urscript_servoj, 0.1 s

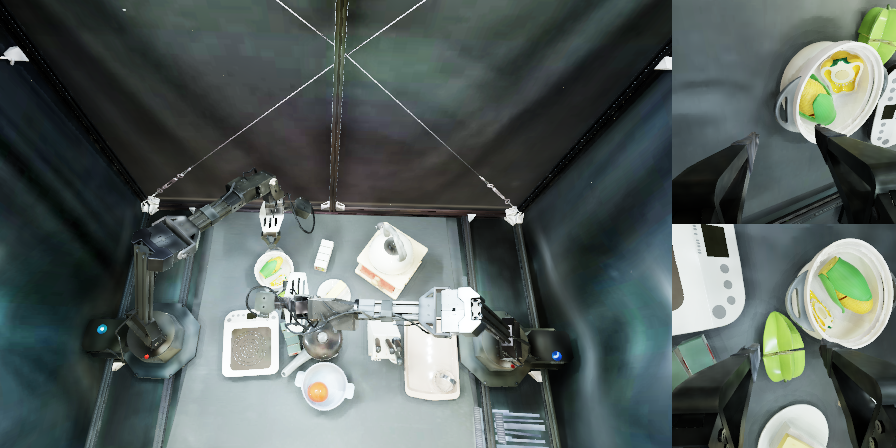R joints -5 34 -18 -25 47 6, 111 122 86, 34 43 -83, 93 -4 36, 46. L joints 51 27 -8 -15 88 48, 283 176 88, -38 -2 -92, -92 -8 38, 43. Camera -196 5 1225, 43 -1 -90, 2 -100 2
servoj([-0.0846, 0.5894, -0.3063, -0.4305, 0.8160, 0.1130]) # right
rq_move(69) # right
servoj([0.8879, 0.4705, -0.1477, -0.2561, 1.5349, 0.8296]) # left
rq_move(80) # left

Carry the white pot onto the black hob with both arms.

servoj([-0.0970, 0.6009, -0.3317, -0.4093, 0.7945, 0.0895]) # right
rq_move(74) # right
servoj([0.8813, 0.4662, -0.1482, -0.2568, 1.5365, 0.8301]) # left
rq_move(78) # left
